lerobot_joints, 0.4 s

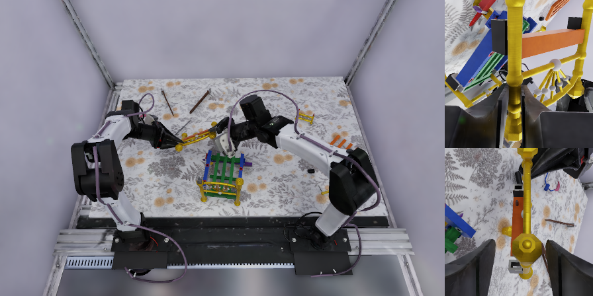R joints 37 96 74 -19 -46 -84, 303 53 206, -2 89 -45, 59 37 71, 48. L joints 5 101 70 -49 53 -40, 322 187 141, 17 -79 -59, 56 -41 72, 12. Camera -180 10 949, 51 2 -86, 0 -100 -2
{"right_j1.pos": 37.4, "right_j2.pos": 95.7, "right_j3.pos": 73.9, "right_j4.pos": -18.7, "right_j5.pos": -45.7, "right_j6.pos": -84.1, "right_grip.pos": 56, "left_j1.pos": 4.6, "left_j2.pos": 100.8, "left_j3.pos": 69.5, "left_j4.pos": -49.1, "left_j5.pos": 53.5, "left_j6.pos": -39.9, "left_grip.pos": 14}

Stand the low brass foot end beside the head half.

{"right_j1.pos": 37.4, "right_j2.pos": 95.7, "right_j3.pos": 73.8, "right_j4.pos": -17.1, "right_j5.pos": -45.4, "right_j6.pos": -84.0, "right_grip.pos": 57, "left_j1.pos": 4.6, "left_j2.pos": 100.8, "left_j3.pos": 69.5, "left_j4.pos": -49.0, "left_j5.pos": 53.4, "left_j6.pos": -39.9, "left_grip.pos": 0}
